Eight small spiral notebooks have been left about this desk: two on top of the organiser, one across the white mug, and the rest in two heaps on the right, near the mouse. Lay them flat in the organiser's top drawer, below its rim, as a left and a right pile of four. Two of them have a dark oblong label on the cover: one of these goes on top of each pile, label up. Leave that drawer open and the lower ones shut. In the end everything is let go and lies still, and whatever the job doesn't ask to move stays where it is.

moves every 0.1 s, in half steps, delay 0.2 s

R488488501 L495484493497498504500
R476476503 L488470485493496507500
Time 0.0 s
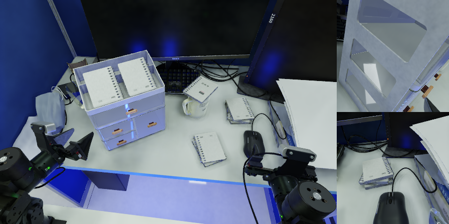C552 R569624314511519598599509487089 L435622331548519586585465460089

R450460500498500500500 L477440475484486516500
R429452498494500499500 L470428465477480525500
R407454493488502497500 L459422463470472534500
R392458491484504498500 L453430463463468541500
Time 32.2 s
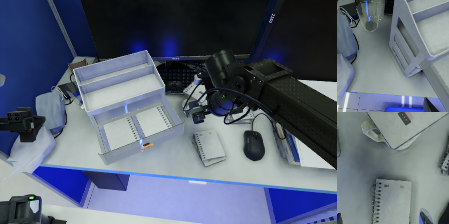C552 R527612335487590542596501528070 L421584312511571569599491493088

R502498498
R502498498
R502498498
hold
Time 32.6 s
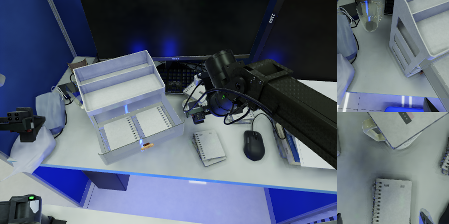C552 R527613335487590542596501528070 L421584312511571569599491493088

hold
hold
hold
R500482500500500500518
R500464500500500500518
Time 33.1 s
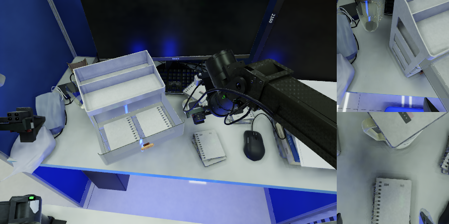C552 R527612335487590542596501528070 L421584312511571569599491493088

R500454500500500500510
R502458498
R505486495
R507512493496502498500
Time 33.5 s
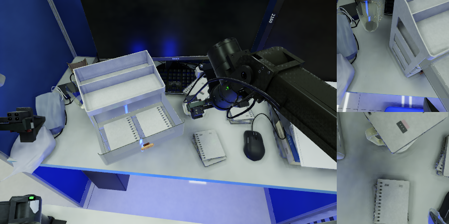C552 R527605335486589543596501528087 L421584312511571569599491493088

R511546489
R514568486496504500500
R522594481498508502500
R525612477498510504500
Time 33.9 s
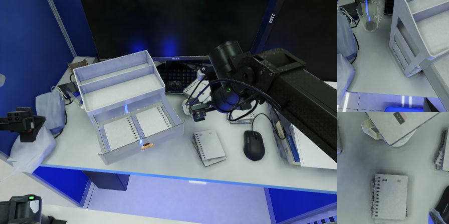C552 R529609332488591540596501527087 L421584312511571569599491493088

R517608476500510504500
R506598479501508506500
R497570488503506506500
R493548493504504503500
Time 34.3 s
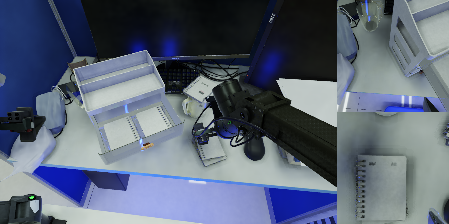C552 R534630326490592537598502522087 L421584312511571569599491493088

R494520501
R496506502
R498500504
hold
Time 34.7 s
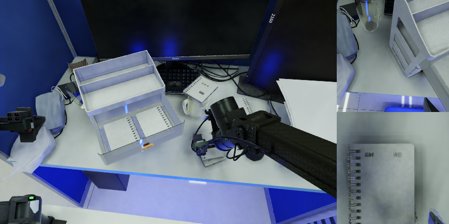C552 R533639324489592538598503520087 L421584312511571569599491493088

hold
hold
R497516508
R496530517
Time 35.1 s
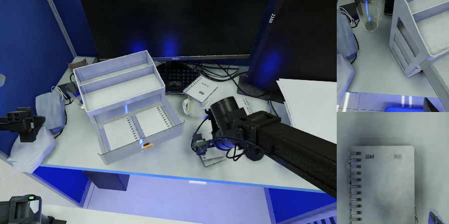C552 R533639324489592539598504520087 L421584312511571569599491493088

R496536519
R496532521
R498528518
R498528514
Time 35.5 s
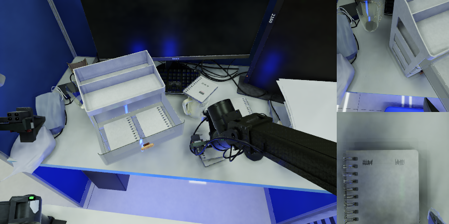C552 R532644327489592538598503519087 L421584312511571569599491493088

R497524510
R497520510
R499512508
R500508504
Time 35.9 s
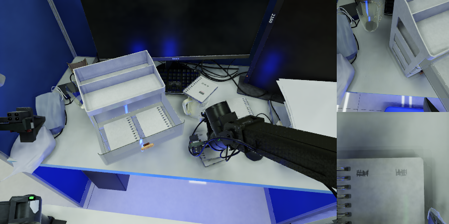C552 R532648329489592539598503519087 L421584312511571569599491493088

R500506502500500500483
R500506500500500500483
R500504498500500500490
R500504500500498500490
